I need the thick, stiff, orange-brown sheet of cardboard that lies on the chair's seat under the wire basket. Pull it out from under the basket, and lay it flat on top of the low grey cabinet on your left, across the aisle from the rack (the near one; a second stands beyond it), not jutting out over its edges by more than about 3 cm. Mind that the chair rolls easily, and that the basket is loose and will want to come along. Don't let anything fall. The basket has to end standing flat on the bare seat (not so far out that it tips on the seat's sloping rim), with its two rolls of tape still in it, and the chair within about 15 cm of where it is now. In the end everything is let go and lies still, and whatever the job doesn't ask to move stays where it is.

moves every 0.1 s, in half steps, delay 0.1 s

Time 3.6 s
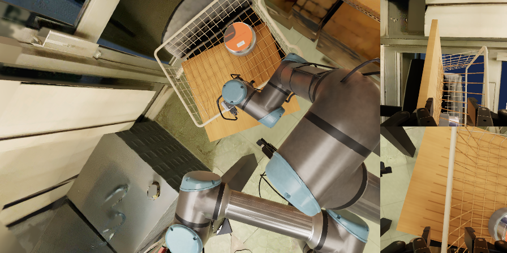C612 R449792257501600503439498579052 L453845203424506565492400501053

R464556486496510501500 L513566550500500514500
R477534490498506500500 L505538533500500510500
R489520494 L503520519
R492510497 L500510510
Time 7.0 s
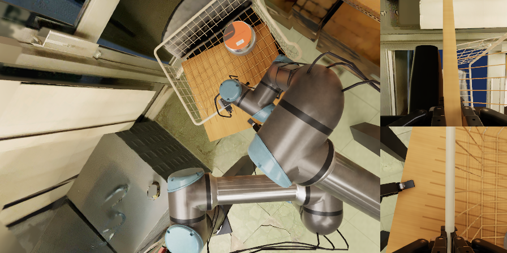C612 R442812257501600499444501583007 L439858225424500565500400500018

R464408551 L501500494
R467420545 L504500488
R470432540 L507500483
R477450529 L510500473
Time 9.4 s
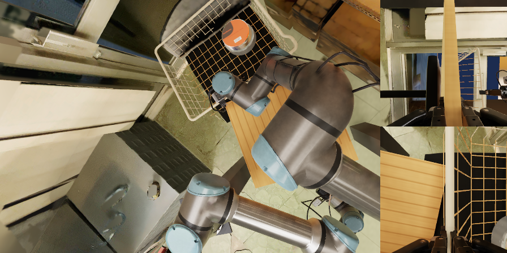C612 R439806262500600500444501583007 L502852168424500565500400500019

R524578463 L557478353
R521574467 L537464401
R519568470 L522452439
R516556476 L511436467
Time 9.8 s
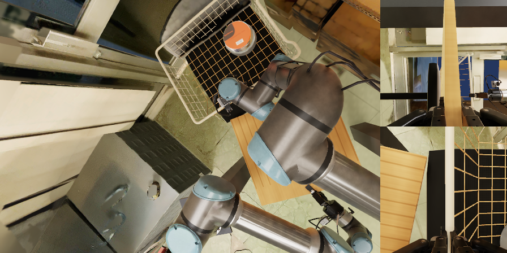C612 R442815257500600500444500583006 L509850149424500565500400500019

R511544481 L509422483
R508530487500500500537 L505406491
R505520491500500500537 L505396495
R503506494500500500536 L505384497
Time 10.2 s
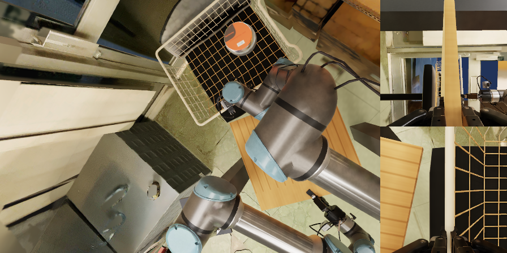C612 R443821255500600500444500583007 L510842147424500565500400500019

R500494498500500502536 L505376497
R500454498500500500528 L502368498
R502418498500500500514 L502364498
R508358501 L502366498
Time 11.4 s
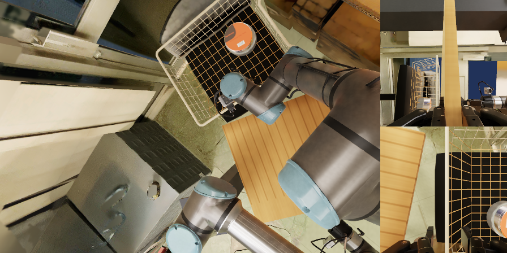C612 R452779259500600500444500583043 L510804146424500565500400500019

R514480502 L502488498
R506490501 L502494500
R502494498
hold
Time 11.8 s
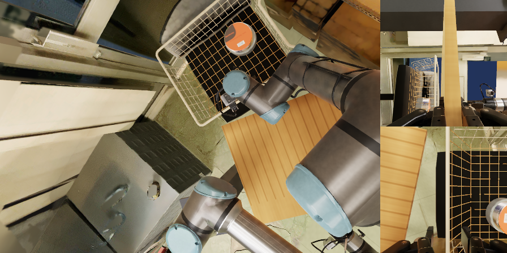C612 R455775260500600500444500583043 L510802146424500565500400500018

hold
hold
R498504500
hold
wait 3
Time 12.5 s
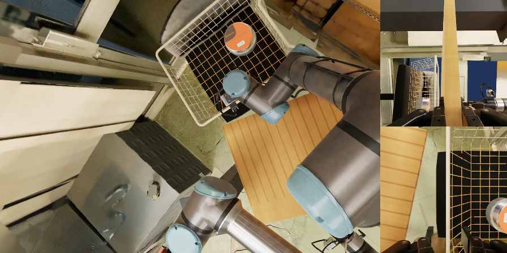C612 R455775260500600500444500583043 L511802146424500565500400500018

hold
hold
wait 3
R515490506500498500540 L492474523
R530482513500496500540 L485450546
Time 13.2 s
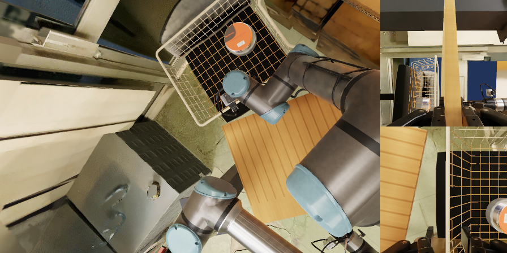C612 R455775260500600500444500583043 L510802146424500565500400500018

R564466528500494500540 L474414593500504500490
R593450541500492500540 L466384630
R625438556500488502533 L452374671500508500490
R652428566500486502519 L441374699500508500490
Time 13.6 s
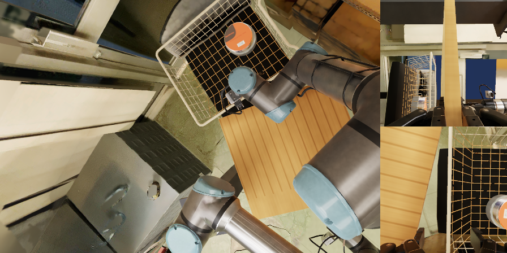C612 R461772262500600500442500582075 L508794156425500566500400500018

R671426575500484502505 L427392711
R682428578500484500500 L417410714498502500490
R690434582502484500500 L394430706498492500490
R694442582502482500500 L376444700498482500490
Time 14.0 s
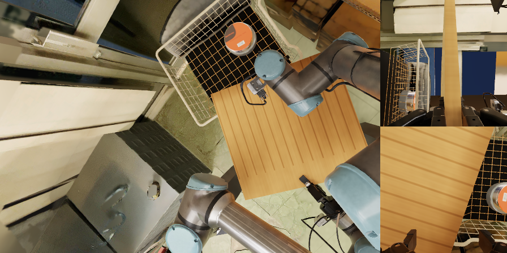C612 R480764271500600500437500578087 L500780181427500568500400500018

R700452583500482500500 L348450687500468500490
R702458583500482500500 L325454678500456500490
R688468577500484500500 L303456664500440500490
R675476571500484500500 L289458652500428500490
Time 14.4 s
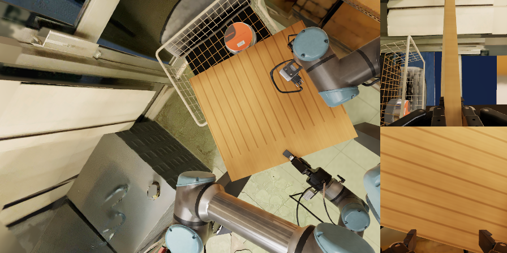C612 R504757282499600500432500573087 L483774204419500559501400500018

R641486556500488500500 L285464635500418500490
R613490544500490500500 L285470621500410500490
R574494530500494500500 L300482603500404500490
R546496517 L317494587500400500490
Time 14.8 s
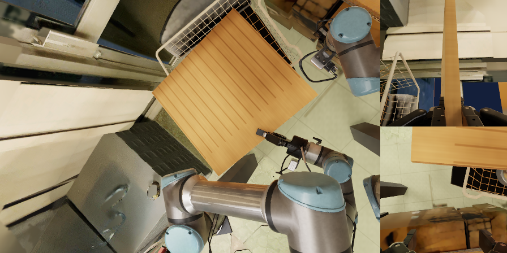C612 R522755289499600500428500569087 L457770222405499530501400501018

R525498510 L342510569500398500490
R514498504 L360524555500396500490
R508500501 L375536539500396500490
R504500501 L385544527500396500490
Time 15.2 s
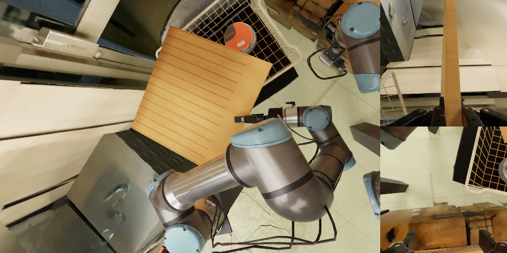C612 R526755291499600500427500568087 L437771231401500488500400501018

L382546516500396500490
L375546507500396500490
L352540500500396500490
L333534495500398500490
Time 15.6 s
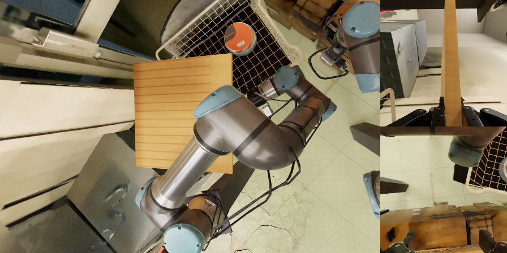C612 R526755291499600500427500568087 L422776234415500447500400501019

L306526484500400500490
L285520477500402500490
L267516462500406500490
L257514451500412500490
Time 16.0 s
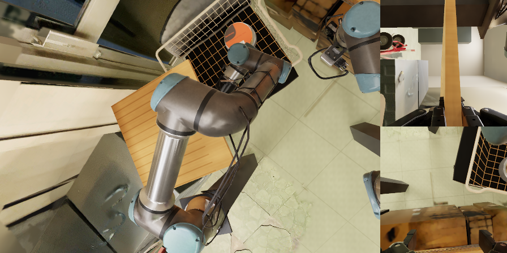C612 R526755291499600500427500568087 L400780233445500417499400500019

L254518428498422500490
L257520410498430500490
L269530386498442500490
L280540365500452500490
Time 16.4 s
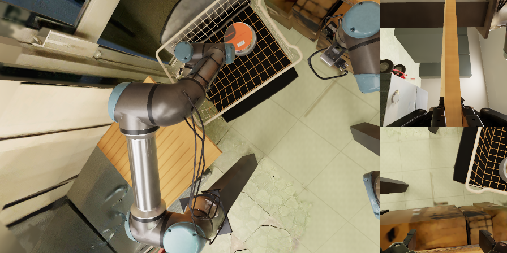C612 R526755291499600500427500568087 L370782226476500403499400500019

L297552344500464500490
L310564327500472500490
L326578314500478500490
L338590305500482500490
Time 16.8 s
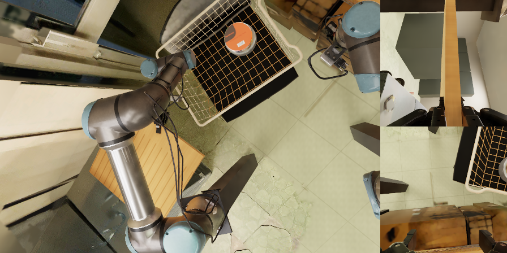C612 R526755291499600500427500568087 L345788208493500400499400500019

L350604301500482500490
L360614303500482500490
L367630310500482500490
L372644321500484500490
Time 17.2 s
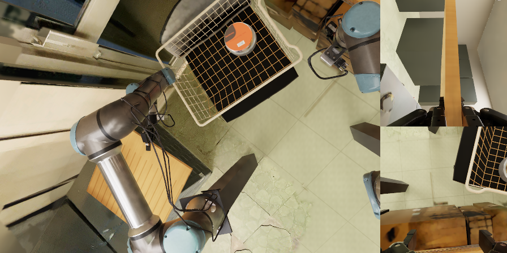C612 R526755291499600500427500568087 L326800185500500400499400500019

L373666341500494500490
L372684359500504500490
L379692394500518500490
L385694422500532500490
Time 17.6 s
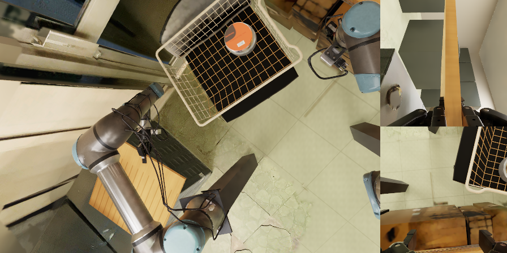C612 R526755291499600500427500568087 L310819165504500400499400500019

L406668453500536500490
L423642474500538500490
L449596488500528500490
L468560495500518500490
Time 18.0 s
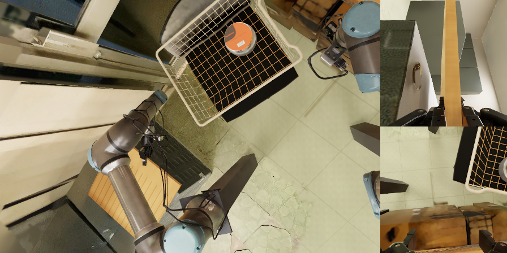C612 R526755291499600500427500568087 L298840158490499400499400501019

L482532499500510500490
L492516501
L496506501
hold
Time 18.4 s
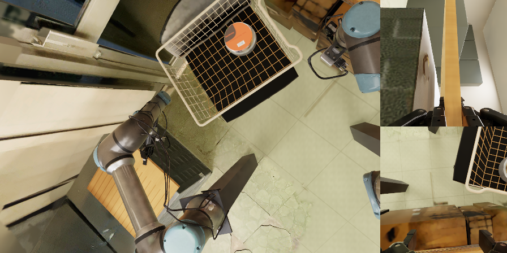C612 R526755291499600500427500568087 L295846157485500401499400501019

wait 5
L498512500
L498524498
L497538495
L497550493
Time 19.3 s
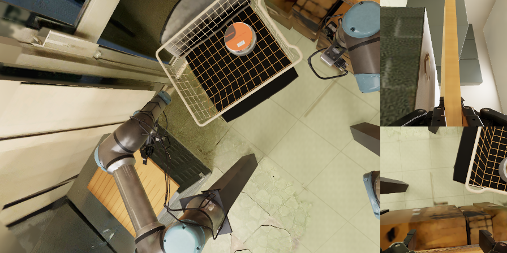C612 R526755291499600500427500568087 L295847158484500401499400501019

L495552491500502500490
L495550493
L497544493500502500540
L497536495500502500540
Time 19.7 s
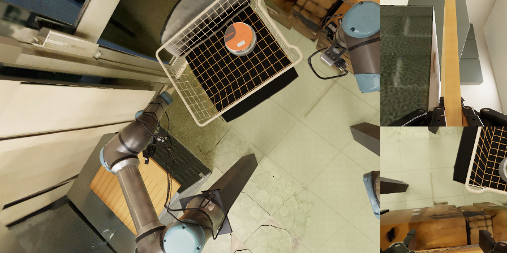C612 R526755291499600500427500568087 L294853157484500401499400501019

L499530496500500500540
L499526496500500500540
L507522507512492498538
L513518518525486498524
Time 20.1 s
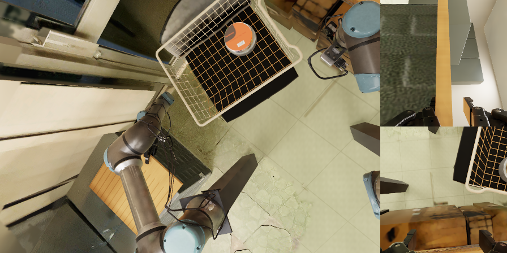C612 R526755291499600500427500568087 L294856157483500401499400501049

L524512526539478496511
L527504534549472495508
L532490539557470497500
L538478542563470498500
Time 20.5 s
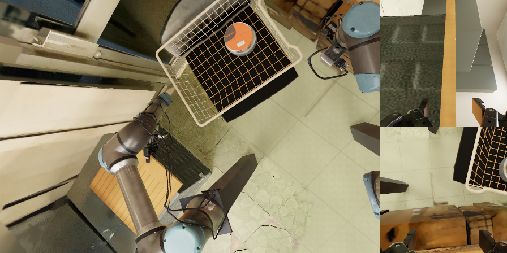C612 R526755291499600500427500568087 L297858159491513401498401487066

L528460531561478499500
L518444517559484499500
L497450491548492501500
L481460469538496500500
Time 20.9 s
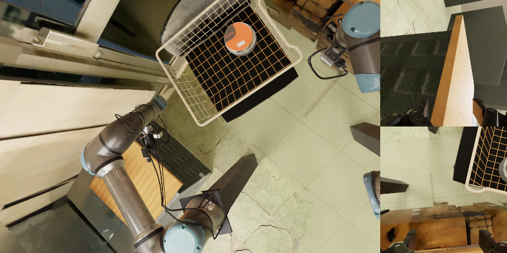C612 R526755291499600500427500568087 L301854163501537407500407463067

L463474448526498502500
L451484434516500500500
L443490424510500502500
L439494422
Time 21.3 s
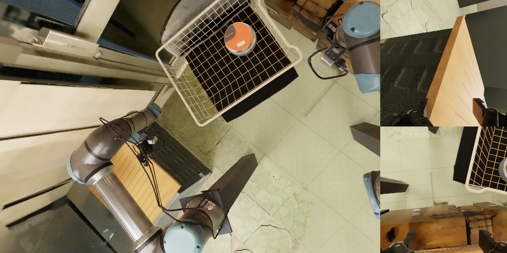C612 R526755291499600500427500568087 L297851158503548413500412452067

L446496431
L454498440
L475488468
L489478492
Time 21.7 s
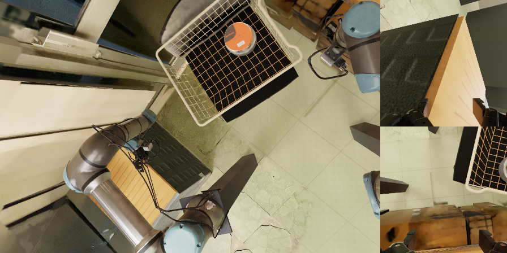C612 R526755291499600500427500568087 L291850149502550413501413450067

L513444522500500500522
L529412547500500500522
L541376561500500500522
L546350568500500500521
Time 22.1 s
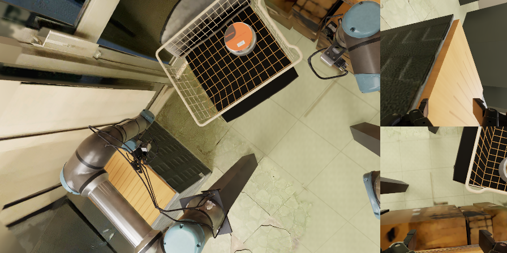C612 R526755291499600500427500568087 L292845150502550413500413450073

L542356559500500500508
L533370548
L521408532
L513442518
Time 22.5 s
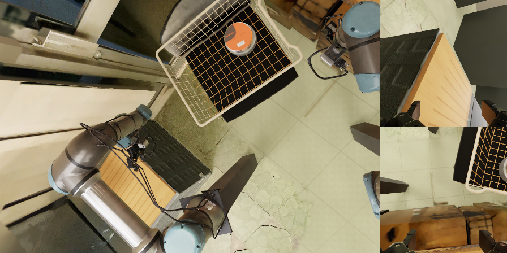C612 R526755291499600500427500568087 L297828157502550413500413450088

L506468511
L503484507
L501492504
L500496502
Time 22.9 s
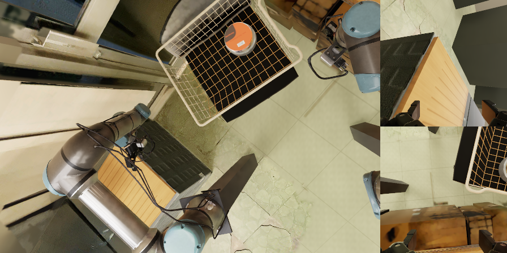C612 R526755291499600500427500568087 L298823159502549413500413451088

hold
hold
hold
hold
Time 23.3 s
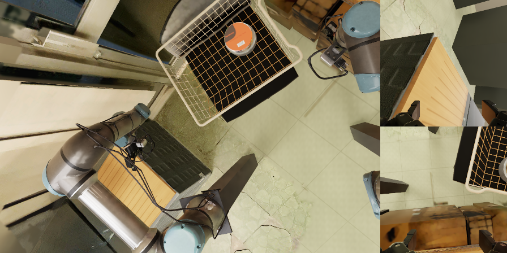C612 R526755291499600500427500568087 L298823159502550413500413450088

hold
hold
hold
hold
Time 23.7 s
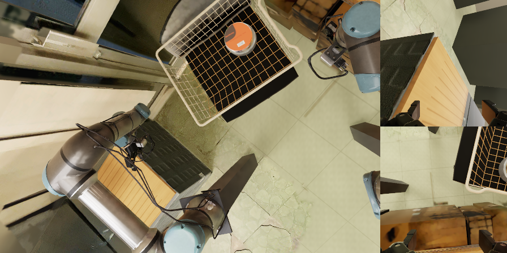C612 R526755291499600500427500568087 L298823159502550413500413450088

hold
hold
hold
hold
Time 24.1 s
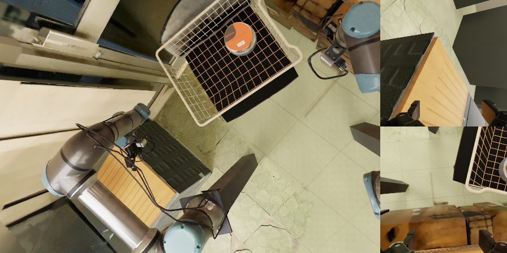C612 R526755291499600500427500568087 L298823159502550413501413450088

hold
hold
hold
hold
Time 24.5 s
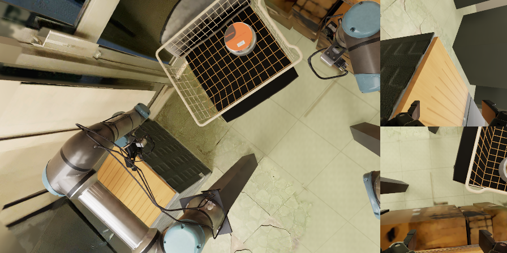C612 R526755291499600500427500568087 L298823159502550413501413450088

done
